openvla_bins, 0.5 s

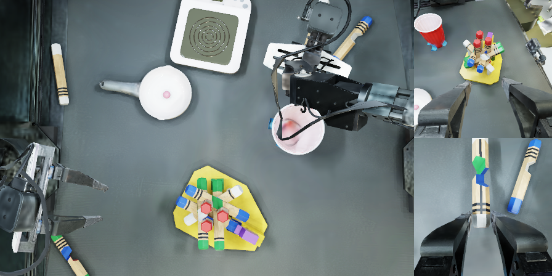R 205 -172 795, 26 -45 85, 94 32 -12, 22. L -171 102 609, 86 20 47, -19 98 -6, 37. Camera 863, -6 -7 -100

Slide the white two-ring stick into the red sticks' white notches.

124 142 116 112 120 97 0 128 128 128 128 128 128 153
